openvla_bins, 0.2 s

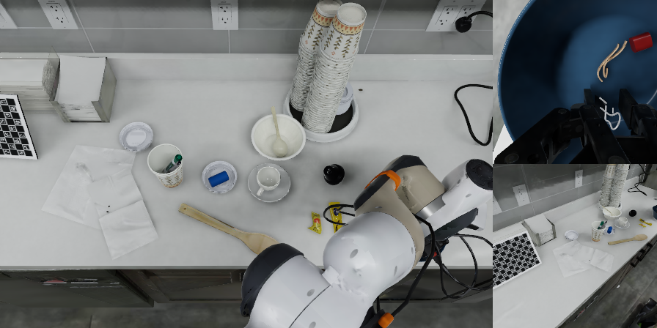R 438 177 1092, -2 47 88, -44 -80 41, 29. Camera 1075, 1 -46 -89

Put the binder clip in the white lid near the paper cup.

128 128 128 128 128 128 88
